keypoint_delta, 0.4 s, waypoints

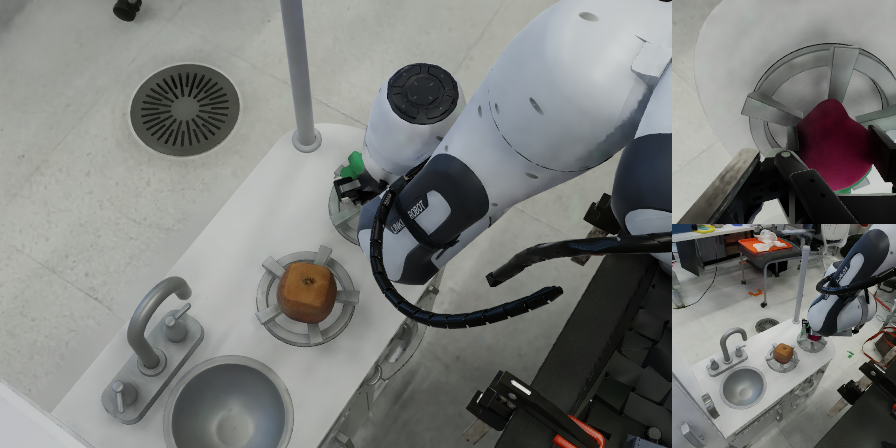R 63 1005 521, -6 98 18, -95 0 -32, 52. Camera 1061, 0 90 43, 100 0 0

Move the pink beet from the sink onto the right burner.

R501506501460501489536500515
